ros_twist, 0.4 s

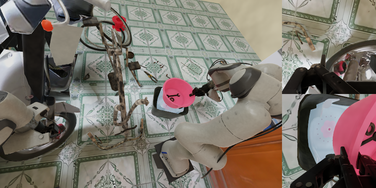R 318 -737 385, 16 44 -88, 36 80 47, 16. L 301 271 483, -16 0 -99, 4 100 -1, 76. Camera 65 -4 1218, 40 -33 -86, -36 -91 19

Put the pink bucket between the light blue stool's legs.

right_twist: {linear: {x: 0.000, y: 0.001, z: -0.007}, angular: {x: 0.00, y: 0.00, z: 0.00}}
right_gripper: {position: 0.000}
left_twist: {linear: {x: 0.000, y: 0.000, z: 0.000}, angular: {x: 0.00, y: 0.00, z: 0.00}}
left_gripper: {position: 0.076}
